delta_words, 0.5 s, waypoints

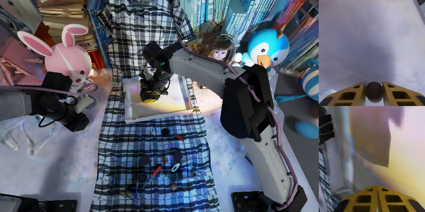R -48 539 313, -47 86 -19, 82 51 26, 0. L -290 561 224, 9 99 14, 84 0 -55, 17. Camera 574, 2 88 47, 100 -2 0

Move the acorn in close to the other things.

R left 5 up 9 away 8 tipaway 2 tipleft 2 L down 7 near 5 tipnear 1 close 8
